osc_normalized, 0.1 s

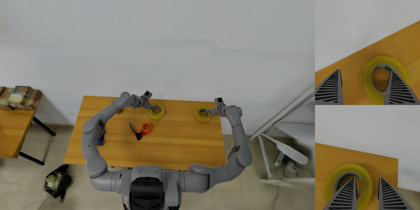R 617 -475 85, 52 10 -85, 18 -98 0, 55. L 661 13 82, 44 -30 -85, -57 -82 -1, 118. Camera -127 -32 1378, 52 0 -86, 1 -100 1

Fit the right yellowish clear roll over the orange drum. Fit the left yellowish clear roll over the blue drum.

[0.002, 0.001, -0.003, 0.000, 0.000, 0.000, 0.07, 0.006, 0.005, -0.001, 0.000, 0.000, 0.000, -1.00]
